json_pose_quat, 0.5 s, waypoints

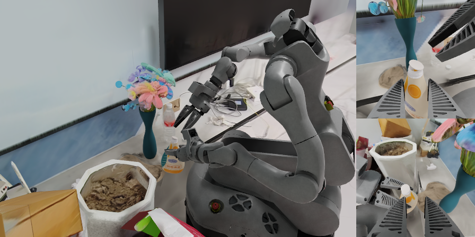R 390 34 247, 40 63 -67, 84 -54 0, 46. L 396 96 167, 70 -48 -52, -60 -80 -8, 60. Camera -94 1233 1180, 31 -76 -56, -92 -38 0
{"right": {"position": [0.390, 0.034, 0.247], "rotation": [0.197, -0.802, -0.436, -0.357], "gripper": 0.046}, "left": {"position": [0.396, 0.096, 0.167], "rotation": [0.123, 0.821, -0.294, 0.473], "gripper": 0.060}}

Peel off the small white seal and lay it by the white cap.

{"right": {"position": [0.385, 0.079, 0.257], "rotation": [0.235, -0.782, -0.447, -0.366], "gripper": 0.048}, "left": {"position": [0.399, 0.099, 0.167], "rotation": [0.123, 0.820, -0.298, 0.474], "gripper": 0.020}}
